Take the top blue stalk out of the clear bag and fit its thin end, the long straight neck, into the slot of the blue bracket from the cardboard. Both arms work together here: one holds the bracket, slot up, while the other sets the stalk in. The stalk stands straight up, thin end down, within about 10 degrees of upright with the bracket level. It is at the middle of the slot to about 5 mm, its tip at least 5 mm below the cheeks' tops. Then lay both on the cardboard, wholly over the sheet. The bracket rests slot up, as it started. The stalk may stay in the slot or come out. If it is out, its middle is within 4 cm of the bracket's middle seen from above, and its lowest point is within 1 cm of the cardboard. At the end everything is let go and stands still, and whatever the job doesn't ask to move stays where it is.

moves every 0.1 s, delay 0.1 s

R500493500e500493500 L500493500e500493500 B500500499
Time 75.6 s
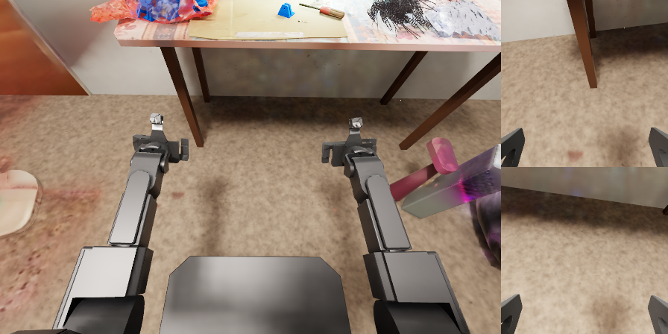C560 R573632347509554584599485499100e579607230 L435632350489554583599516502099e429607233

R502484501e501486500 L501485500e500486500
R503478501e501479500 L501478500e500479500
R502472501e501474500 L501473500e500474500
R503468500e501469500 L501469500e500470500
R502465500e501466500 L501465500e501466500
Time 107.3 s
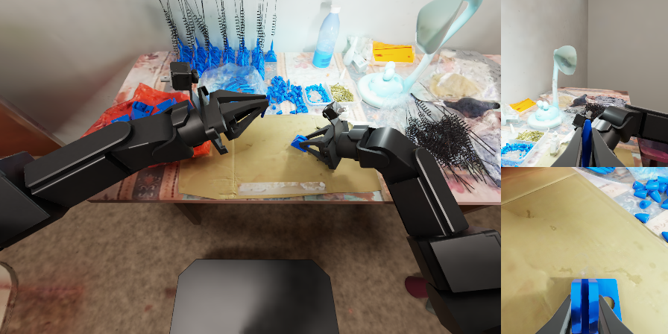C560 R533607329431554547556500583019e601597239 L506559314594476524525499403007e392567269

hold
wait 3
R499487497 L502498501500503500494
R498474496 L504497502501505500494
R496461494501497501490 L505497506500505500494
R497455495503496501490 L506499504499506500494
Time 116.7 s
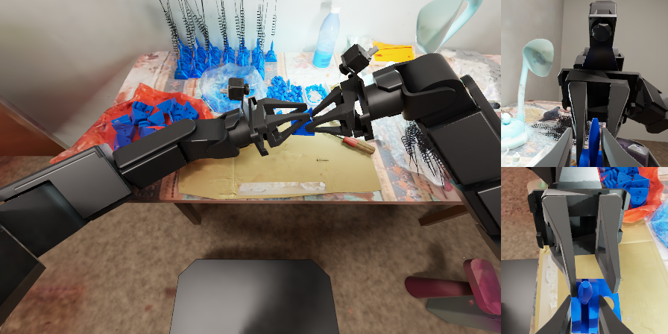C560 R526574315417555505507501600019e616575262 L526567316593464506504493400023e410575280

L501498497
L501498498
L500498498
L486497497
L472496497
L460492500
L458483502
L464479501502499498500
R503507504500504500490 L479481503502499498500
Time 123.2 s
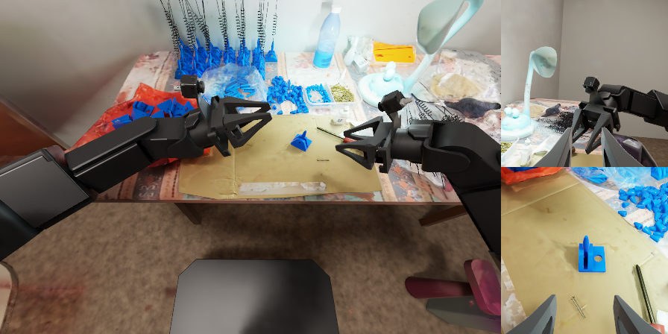C560 R550591318430554547556500583045e622581231 L508565315593465506503492400023e398570274

hold
hold
hold
hold
hold
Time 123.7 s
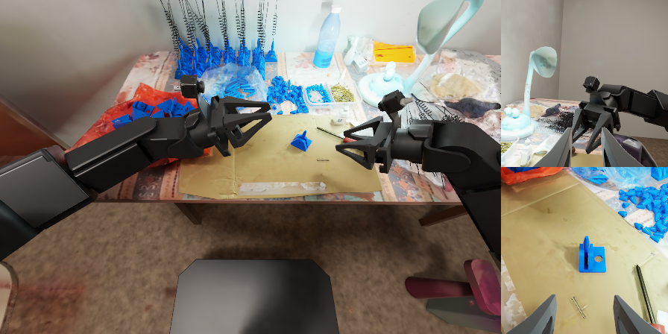C560 R550591318430554547556500583045e622581231 L508565315593465506503492400023e398570274

hold
hold
hold
hold
hold
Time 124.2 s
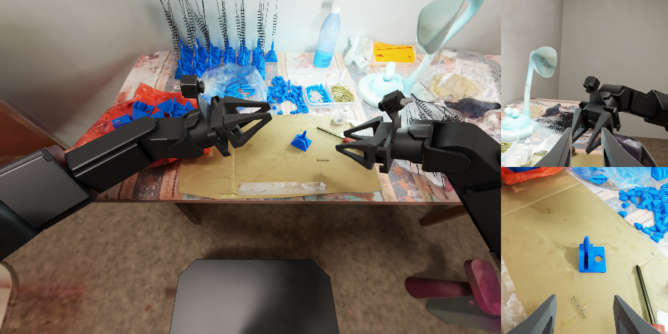C560 R550591318430554547556500583045e622581231 L508565315593465506503492400023e398570274

done
